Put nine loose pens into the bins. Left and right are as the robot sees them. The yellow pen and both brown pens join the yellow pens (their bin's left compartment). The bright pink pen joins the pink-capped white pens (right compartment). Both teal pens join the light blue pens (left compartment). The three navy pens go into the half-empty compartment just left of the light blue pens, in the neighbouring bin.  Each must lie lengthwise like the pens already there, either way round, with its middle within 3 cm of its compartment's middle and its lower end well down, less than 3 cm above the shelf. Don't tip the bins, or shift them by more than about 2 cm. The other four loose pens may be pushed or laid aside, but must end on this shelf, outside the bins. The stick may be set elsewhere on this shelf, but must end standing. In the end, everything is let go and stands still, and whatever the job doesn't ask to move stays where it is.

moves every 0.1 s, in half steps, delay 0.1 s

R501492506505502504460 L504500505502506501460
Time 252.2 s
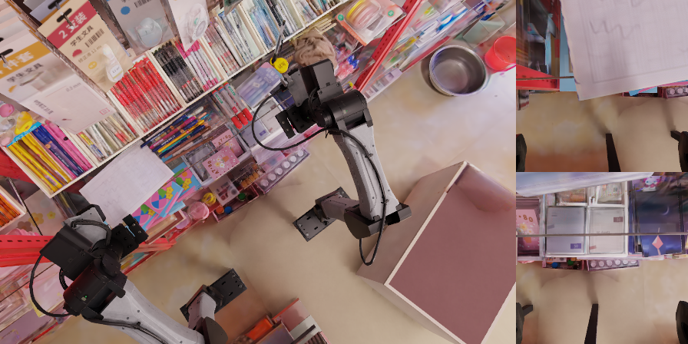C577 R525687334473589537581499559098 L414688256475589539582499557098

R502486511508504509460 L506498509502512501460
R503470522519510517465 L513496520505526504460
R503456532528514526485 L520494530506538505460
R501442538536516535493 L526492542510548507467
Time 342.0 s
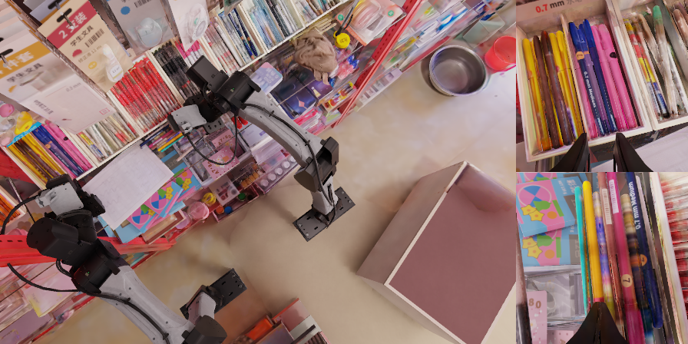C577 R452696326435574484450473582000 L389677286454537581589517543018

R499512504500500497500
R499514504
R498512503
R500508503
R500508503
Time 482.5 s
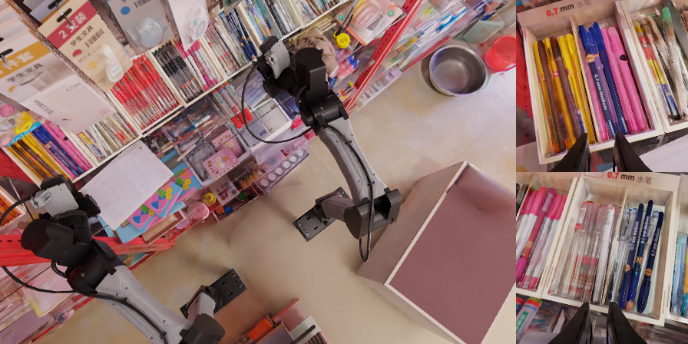C577 R499676365432532566567491574013 L386676285452536580588519544018

hold
R499504502
hold
hold
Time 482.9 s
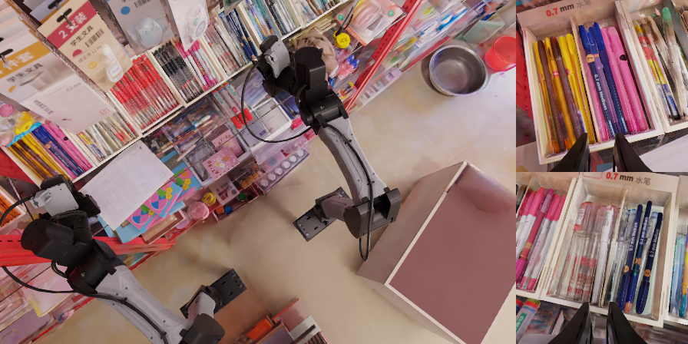C577 R499676365432532566567491574013 L386676285452536580588519544018

hold
hold
hold
hold
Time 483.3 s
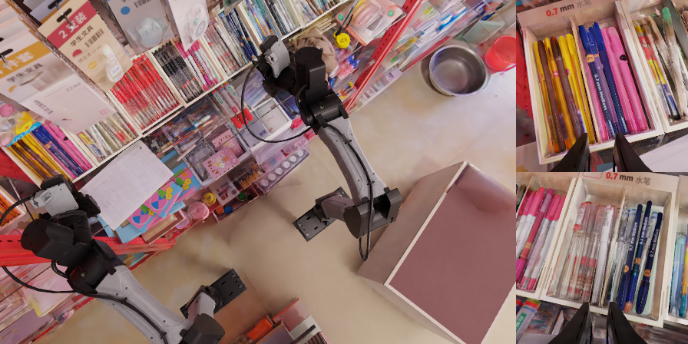C577 R499676365432532566567491574013 L386676285452536580588519544018

hold
hold
hold
hold
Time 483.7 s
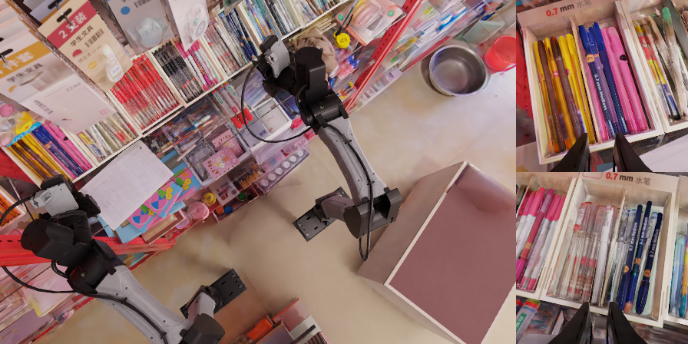C577 R499676365432532566567491574013 L386676285452536580588519544018

hold
hold
hold
hold
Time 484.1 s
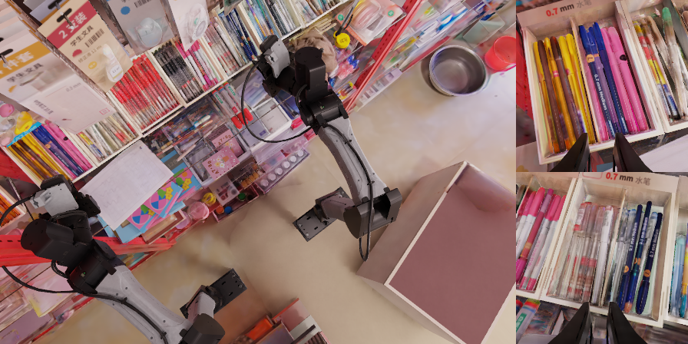C577 R499676365432532566567491574013 L386676285452536580588519544018

done
